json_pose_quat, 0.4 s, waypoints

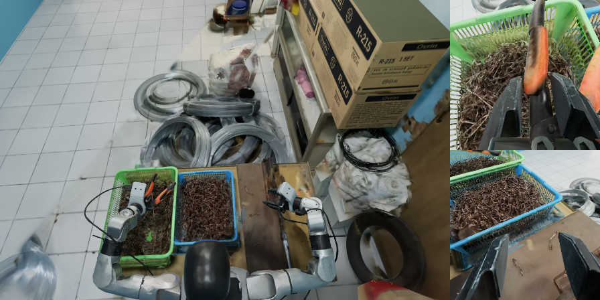R 298 -204 166, 48 79 -39, 85 -52 0, 44. L 355 262 122, 77 -9 -64, -19 -98 -9, 23. Camera -99 -47 1057, 57 -1 -82, -6 -100 -3
{"right": {"position": [0.298, -0.204, 0.166], "rotation": [0.271, -0.728, -0.407, -0.481], "gripper": 0.044}, "left": {"position": [0.355, 0.262, 0.122], "rotation": [0.001, -0.898, 0.108, -0.427], "gripper": 0.023}}

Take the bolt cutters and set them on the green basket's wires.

{"right": {"position": [0.297, -0.207, 0.161], "rotation": [0.269, -0.736, -0.403, -0.472], "gripper": 0.046}, "left": {"position": [0.359, 0.300, 0.126], "rotation": [0.062, -0.891, 0.028, -0.450], "gripper": 0.000}}
